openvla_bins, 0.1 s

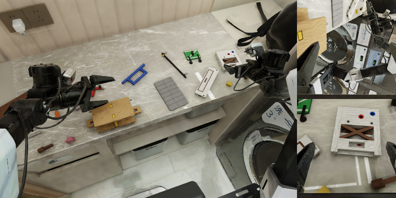R 366 -146 805, -23 -47 85, 97 -22 14, 100. L -132 -23 616, 80 -16 58, 35 -66 -66, 101. Camera 675, 0 -52 -85

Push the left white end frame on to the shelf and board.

130 128 130 127 132 132 255 128 128 128 128 128 128 255
